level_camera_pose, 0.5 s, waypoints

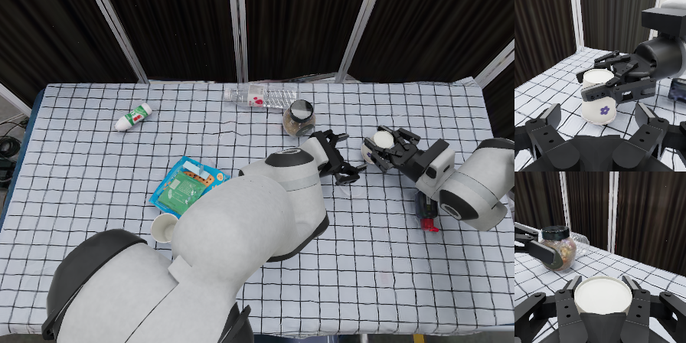R 313 784 394, -64 21 74, 76 0 65, 48. L 244 769 343, 86 34 39, 41 0 -91, 85. Camera 858, -1 94 35, 100 1 0
R578696348436521574576500565048 L561692336586534539541500409085

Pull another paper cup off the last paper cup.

R578680348436521574576500565048
